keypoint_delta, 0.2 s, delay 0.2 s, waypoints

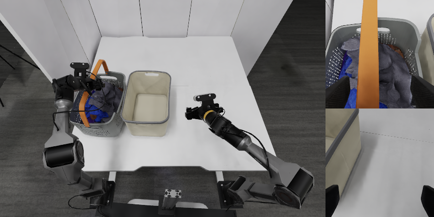R 170 669 437, -13 65 75, 98 0 18, 98. L -340 636 558, 6 74 67, 100 1 -9, 72. Camera 953, 0 84 54, 100 0 0

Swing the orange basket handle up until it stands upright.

R500499500496502499505502501 L483458437521484514484486518
